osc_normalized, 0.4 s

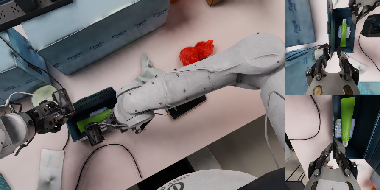R 323 75 83, 2 35 -93, 100 -4 0, 3. L 419 191 182, 12 -52 -85, -99 3 -16, 26. Camera 238 11 919, 15 -8 -98, -46 -89 0

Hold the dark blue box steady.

[-0.003, -0.003, 0.033, -0.014, -0.090, 0.064, 0.57, -0.067, 0.003, -0.013, 0.004, -0.121, -0.006, 0.57]
